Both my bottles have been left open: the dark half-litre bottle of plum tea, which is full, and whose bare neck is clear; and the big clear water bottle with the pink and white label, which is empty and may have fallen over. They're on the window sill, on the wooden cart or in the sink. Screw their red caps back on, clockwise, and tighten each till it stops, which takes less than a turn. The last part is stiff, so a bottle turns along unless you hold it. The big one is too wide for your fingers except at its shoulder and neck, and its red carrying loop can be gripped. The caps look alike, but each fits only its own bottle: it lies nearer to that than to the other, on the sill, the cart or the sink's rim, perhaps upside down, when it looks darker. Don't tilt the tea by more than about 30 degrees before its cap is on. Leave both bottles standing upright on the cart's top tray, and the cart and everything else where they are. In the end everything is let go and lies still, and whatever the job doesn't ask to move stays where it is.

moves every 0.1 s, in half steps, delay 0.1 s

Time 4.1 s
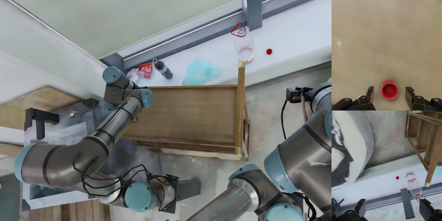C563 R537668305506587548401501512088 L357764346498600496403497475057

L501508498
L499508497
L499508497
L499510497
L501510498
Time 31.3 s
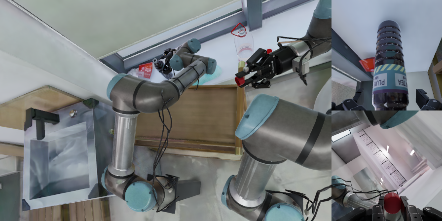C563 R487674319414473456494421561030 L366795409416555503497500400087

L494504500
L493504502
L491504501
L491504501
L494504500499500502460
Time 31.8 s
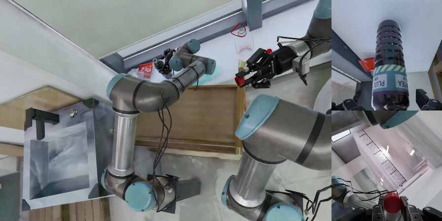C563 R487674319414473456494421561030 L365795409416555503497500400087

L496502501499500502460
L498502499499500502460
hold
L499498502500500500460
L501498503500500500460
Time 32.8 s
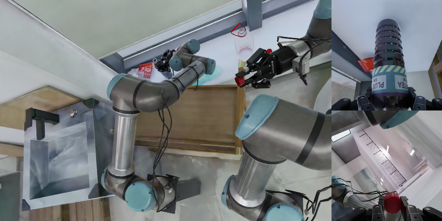C563 R487674319414473456494421561030 L364796409416554502497500400060

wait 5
L504470493
L508442488
L513414481500504500490
L518394479501508498490
L519386475501516498490
L522384473500522500490
L522382472500532500490
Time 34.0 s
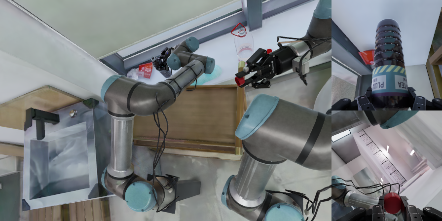C563 R487674319414473456494421561030 L366782407416555506493500400060

L525382470500538500490
L525384468500548500490
L528384467500556500490
L528386465502562501490
L528386465502564501490
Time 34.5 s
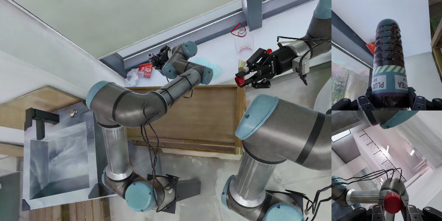C563 R487674319414473456494421561030 L370765402420555525470499405060

L529386463502566501490
L530386461502566501490
L530388460502568501490
L533390458502568501490
L533392458502568501490
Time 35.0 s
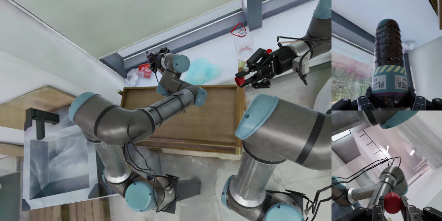C563 R487674319414473456494421561030 L375749397434555551439500421060

L535394457502568501490
L535394457502568501490
L538396456502568501490
L539398454502568501490
L541400455502568501490
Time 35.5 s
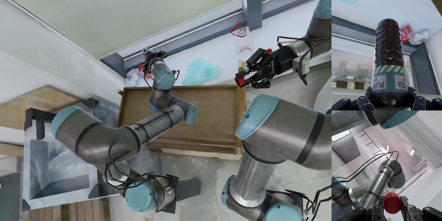C563 R487674319414473456494421561030 L380733391456555571415500447060

L539402452502568501490
L540404450502568501490
L540406450502568501490
L542408449502568501490
L543410447502568501490
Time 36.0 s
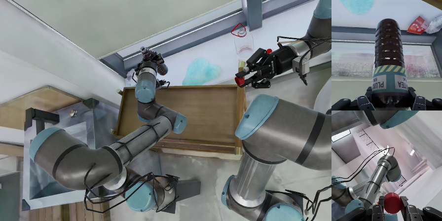C563 R487674319414473456494421561030 L386719384483555582402500480060

L544412445502568501490
L544414445502568501490
L544418443502566501490
L545422441500566500490
L545426441500566500490
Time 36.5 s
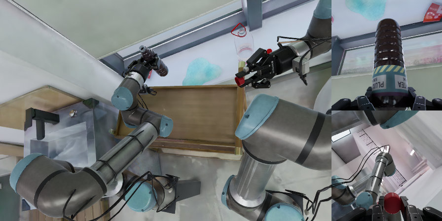C563 R487674319414473456494421561030 L393707376513555583401500515060

L534444454500552500490
L523458470502536501490
L513474481503520499490
L508486490503510499490
L504492495
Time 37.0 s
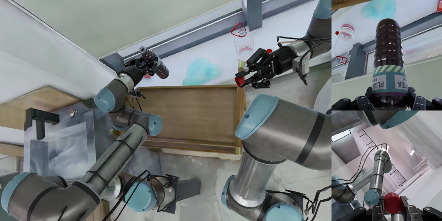C563 R487674319414473456494421561030 L397701370530555578407500536060

L503494499
L501496498
hold
hold
hold
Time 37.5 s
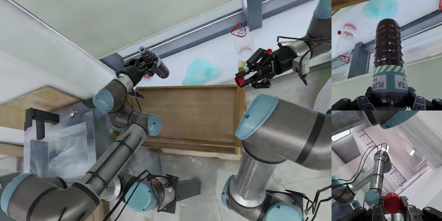C563 R487674319414473456494421561030 L397700370531554578407500537060

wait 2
L517510493497508501490
L565532469494528504490
L632562428491558508490
L699592372488590511490
L673580385489580509490
L704590338489600507490
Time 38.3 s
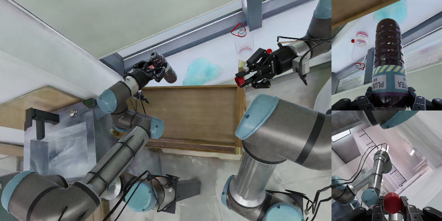C563 R487674319414473456494421561030 L414707361547558566419499559060

L648566372492576504490
L670572325494594500490
L677570287493606496490
L641554319496588494490
L633548298495592490490
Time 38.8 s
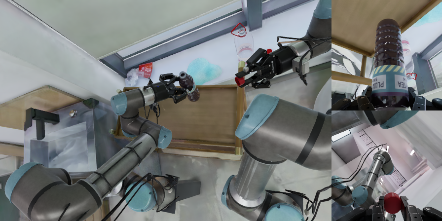C563 R487674319414473456494421561030 L440718336572561534456501590060

L610534309496584488490
L587526335496570488490
L559516381497550491490
L534510425498532493490
L518506460499516496490
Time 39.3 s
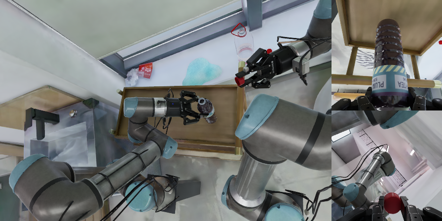C563 R487674319414473456494421561030 L453722312582557506490504599060

L509504480499508497490
L503502491
L502502494
hold
hold
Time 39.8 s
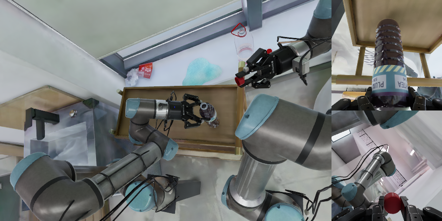C563 R487674319414473456494421561030 L454722309583556502494505600060

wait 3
L499502502
hold
L499504502
L499506502
L499508502
L500508500
L500508500
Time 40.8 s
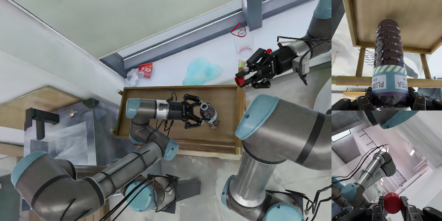C563 R487674319414473456494421561030 L455723309583556502494505600060

L500508500
L500508500
L498508499
L498508499
L498508499
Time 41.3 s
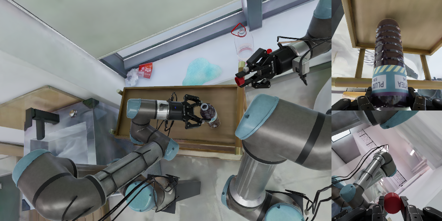C563 R487674319414473456494421561030 L454725309583556502494505600060

L500508500
L500508500
L501508498
L501508498
L501508498
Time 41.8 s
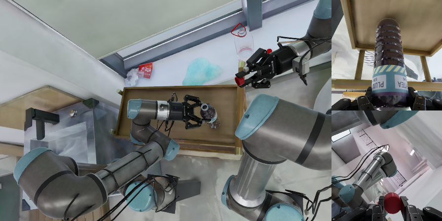C563 R487674319414473456494421561030 L454726309583556503494505600060

L501508498
L500508500
L500508500
L500508500
L500508500
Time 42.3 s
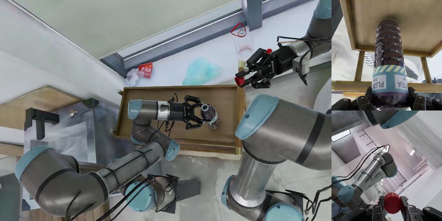C563 R487674319414473456494421561030 L454727309583556502494505600060

L498510499
L499508497
L499508497
L501508498
L500508500
